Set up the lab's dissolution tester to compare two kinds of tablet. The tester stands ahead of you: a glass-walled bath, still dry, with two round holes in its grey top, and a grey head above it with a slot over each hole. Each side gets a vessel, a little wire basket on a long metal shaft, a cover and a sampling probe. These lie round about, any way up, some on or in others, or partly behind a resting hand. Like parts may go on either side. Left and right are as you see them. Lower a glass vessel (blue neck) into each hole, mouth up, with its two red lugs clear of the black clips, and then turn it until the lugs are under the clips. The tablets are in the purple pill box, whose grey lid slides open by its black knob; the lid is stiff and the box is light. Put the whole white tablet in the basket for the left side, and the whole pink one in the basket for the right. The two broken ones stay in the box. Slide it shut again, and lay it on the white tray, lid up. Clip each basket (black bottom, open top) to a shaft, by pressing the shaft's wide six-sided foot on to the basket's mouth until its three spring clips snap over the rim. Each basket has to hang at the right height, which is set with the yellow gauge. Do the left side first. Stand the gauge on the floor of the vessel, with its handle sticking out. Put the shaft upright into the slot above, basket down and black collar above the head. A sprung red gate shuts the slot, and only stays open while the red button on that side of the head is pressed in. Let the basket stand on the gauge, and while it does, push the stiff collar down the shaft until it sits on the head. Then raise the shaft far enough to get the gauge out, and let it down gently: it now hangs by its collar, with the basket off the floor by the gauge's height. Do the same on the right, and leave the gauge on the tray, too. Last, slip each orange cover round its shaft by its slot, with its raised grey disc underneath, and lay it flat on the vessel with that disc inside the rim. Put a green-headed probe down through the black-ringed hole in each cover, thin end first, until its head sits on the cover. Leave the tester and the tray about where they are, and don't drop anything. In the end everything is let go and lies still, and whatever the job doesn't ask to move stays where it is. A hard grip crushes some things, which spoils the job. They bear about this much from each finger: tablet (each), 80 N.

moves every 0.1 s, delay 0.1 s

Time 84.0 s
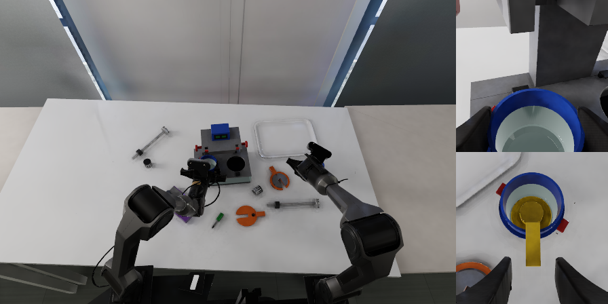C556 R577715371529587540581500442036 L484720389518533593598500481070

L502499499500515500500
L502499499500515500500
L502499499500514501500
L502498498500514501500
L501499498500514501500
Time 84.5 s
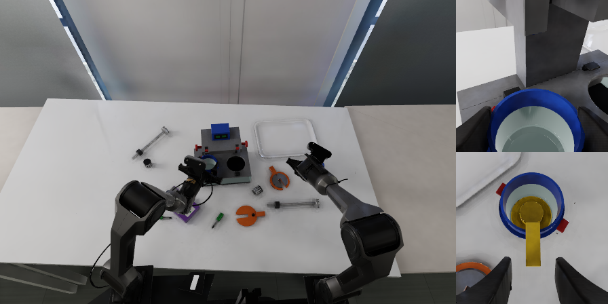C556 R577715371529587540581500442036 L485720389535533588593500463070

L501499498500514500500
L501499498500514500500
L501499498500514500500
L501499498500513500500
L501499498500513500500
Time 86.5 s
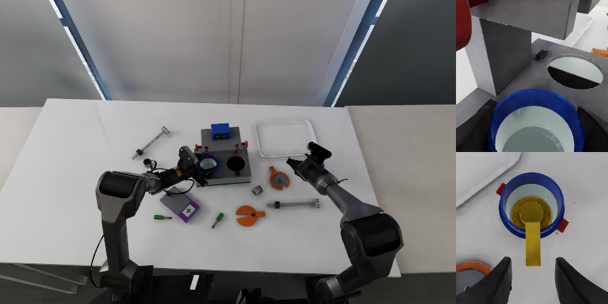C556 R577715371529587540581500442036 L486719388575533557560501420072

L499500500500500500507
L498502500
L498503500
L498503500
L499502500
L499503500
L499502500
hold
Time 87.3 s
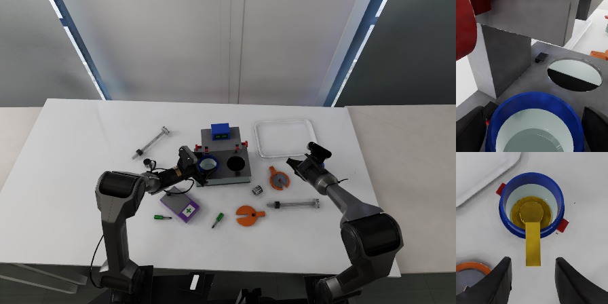C556 R577715371529587540581500442036 L486719388576532557560501420080

hold
hold
hold
R503508503499499500500 L495493495
R505516506 L489486491
R505518508 L484481487
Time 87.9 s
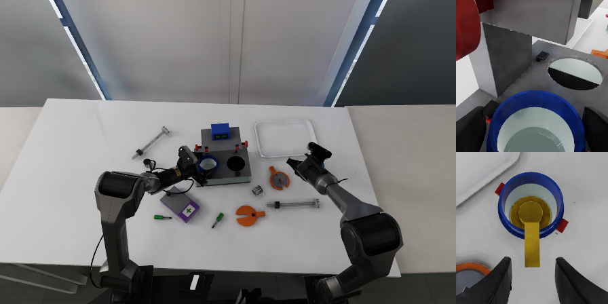C556 R578716372529587540581500441036 L486718388575533557560501420080

R504516507 L484481486
R502510505 L489487488
R502509503 L494494492
R502510503 L498499495
R502509502500499501494 L499500497
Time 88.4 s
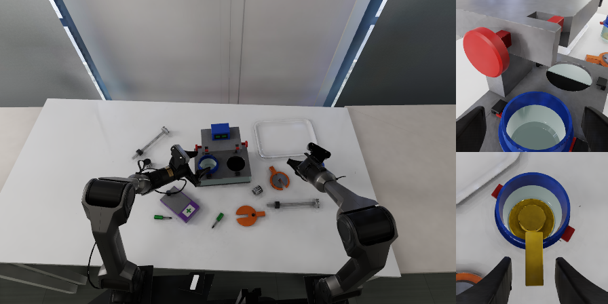C556 R579721374529587540581499442036 L481712385576532557560501420080

R502507501500499501494 L499500497
R501505499500499500491 L499500497
R501504498500500500494 L499500497
R501504498499500500491 L499500498
R500504498499500500493
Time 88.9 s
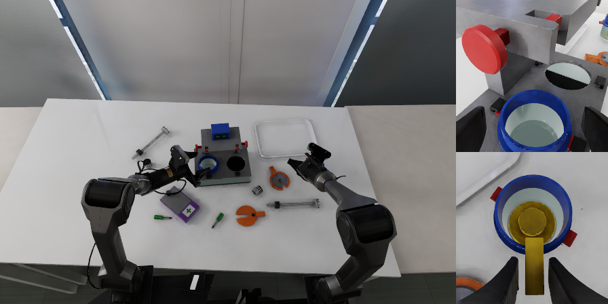C556 R580722375529587540581500442024 L481712384575533557560501420080

R500503498499499500484
R500503499500500500487
R500502499500500500493
R500501499500500501493
R500501499500500500493
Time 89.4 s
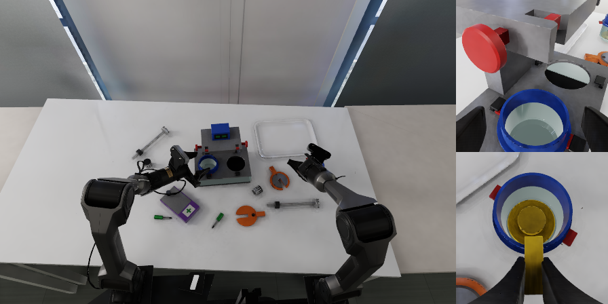C556 R580722375529587540582500442014 L481712384575533557560501420080

R500497499
R500494499
R500491499
R500488499
R500486500
R500483501
R500482503
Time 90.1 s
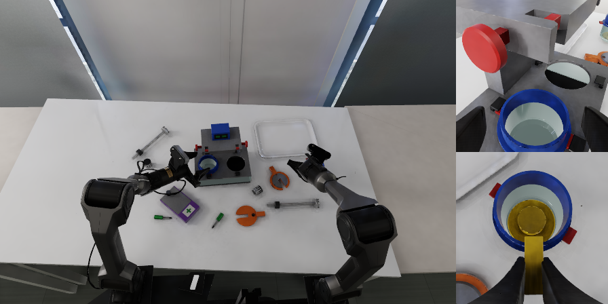C556 R580722374528588539582499443014 L481712384575533557560501420080

R500483504
R500486504
R500487504
R500487504
R499489504
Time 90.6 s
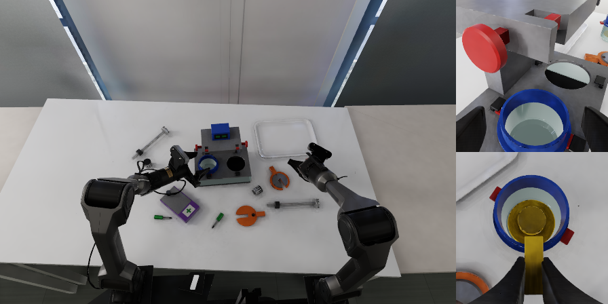C556 R580720374528588539582499442014 L481712384575533557560501420080

R499493503
R499497502
R499499501
hold
hold
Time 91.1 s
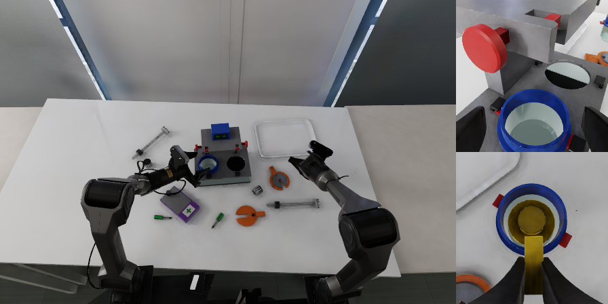C556 R580718374529587540581499442014 L481712384575533557560501420080

hold
R500496500 L488500492
R499492500 L476499483500499501500
R499489500 L469499477
R500485500 L472491487504495505500
R500483500 L475483498508491509500
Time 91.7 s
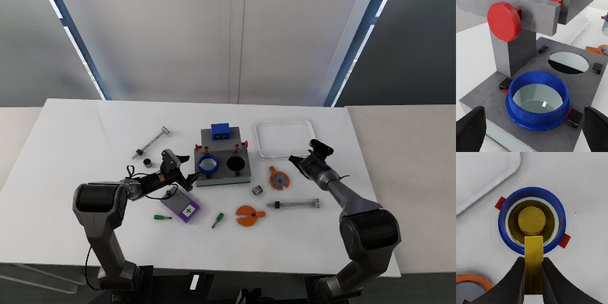C556 R580715375529587540581500442014 L472712380573535559562500422080

R500481499 L477475507510487512500
R500480499 L475472512510482513500
R501477499 L473470510508479513500
R501474499 L472469505507478512500
R493477494499496500490 L471469497504478509500
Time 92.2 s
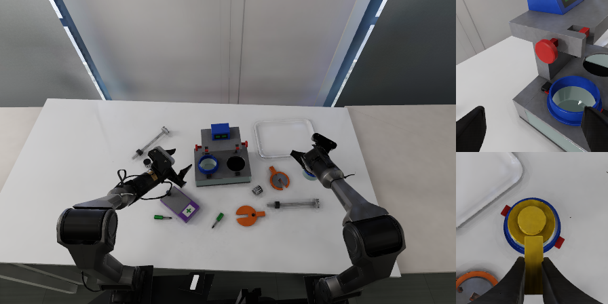C556 R579706375529587540582500442014 L462701381554536576575521437080

R486482489498492499490 L470470490503478507500
R485489489498492499490 L477479490501483505500
R478495486499489499490 L479484483499484503500
R473498484499486498490 L479486476497485501500
R472501481499485498490 L479486471496484500500
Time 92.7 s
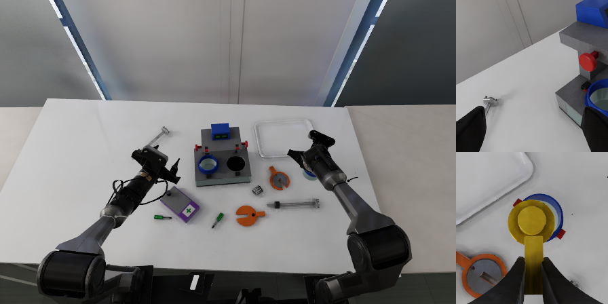C556 R574699371525587542587499451014 L452689377529536589586531459080

R472503482498484497490 L483491466493487497500
R473503483498485497490 L488498461491490495500
R473503483499484497490 L492502457489491493500
R481503487499489498490 L495503468492494495500
R481503488499489497490 L500507468491497493500
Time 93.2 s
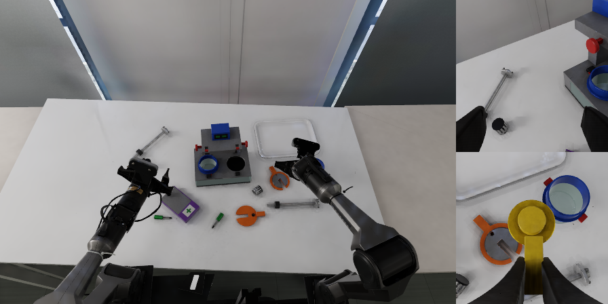C556 R563699364519587545595495470014 L445685362515542589593525472080

R479502489499487497490 L505511465490499492500
R476502487499485497490 L509513459488501491500
R482503490499488497490 L508512468490502493500
R476502490499486496490 L506508482493502496500
R468501489500483496490 L504504493497501498500
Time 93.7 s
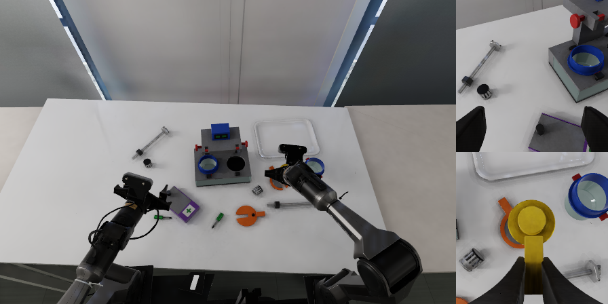C556 R554698361513587548599492487014 L446688349518551584595512473080

R473501491500486496490 L503501498
R470499493500485496490 L503500499
R466497496501483496490 L503501499
R468497498501485496490 L502501499
R464498499501485495490
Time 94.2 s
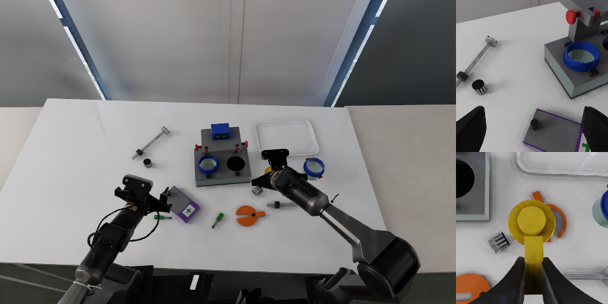C556 R541697357506587549599489508014 L447688348519552584595510472080

R461499500501485495490
R460498501501484495490
R458499502502485495490
R457499503502486495490
R456500503502486495490
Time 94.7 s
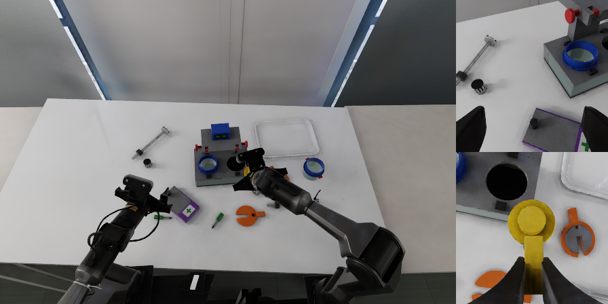C556 R525695357499586551595485528014 L447689348519552583595510472080

R469501503501490496490
R469502504501491496490
R465503505502491496490
R461504506502491497490
R458505508502491497490
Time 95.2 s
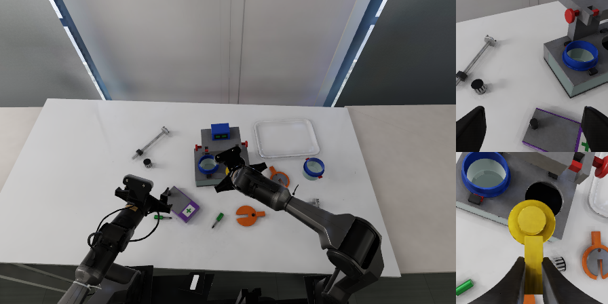C556 R510694359495585552589481541014 L447689348519552583595510472080

R458506512502491497490
R471505510501494497490
R478506514501496498490
R481506518
R485506515
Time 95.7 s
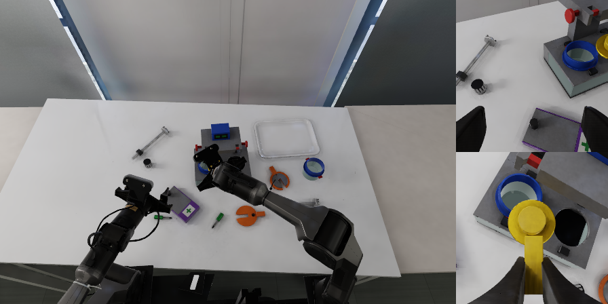C556 R495695364491584553584478549014 L447689348519552583595510472080

R488507517
R491507517
R491507518
R493508516
R494508514
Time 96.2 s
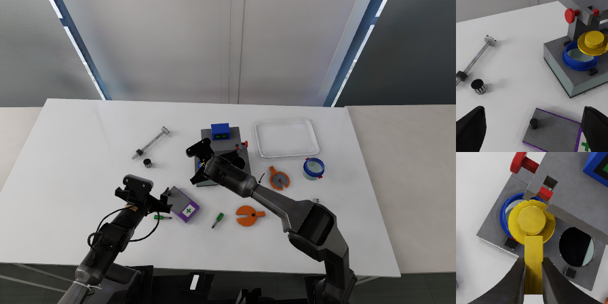C556 R490697369491584553584477550014 L447689348519552583595510472080

R495508511
R496507510
R498509507
R499510506
R499512505
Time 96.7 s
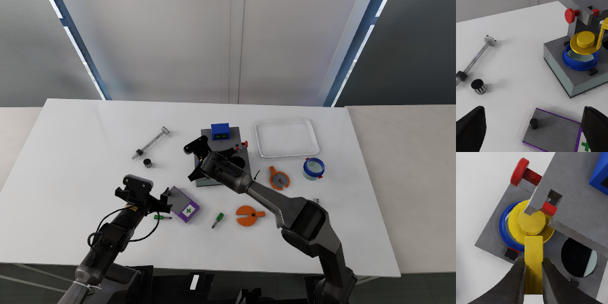C556 R489699372492585553584477550014 L447689348519552583595510472080

R499510505
R499508504
R500506504
R500506504
R500506503
R500506503
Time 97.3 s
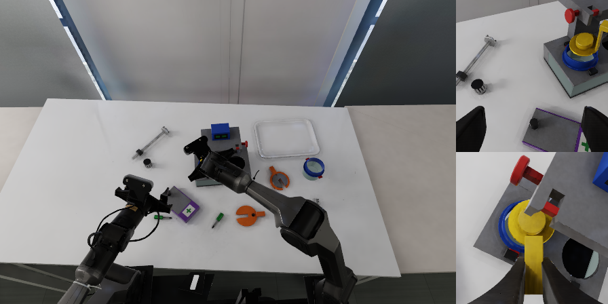C556 R489700373492585552584477550014 L447689348519552583595510472080

R500506503
R500504502
R500502501
hold
hold
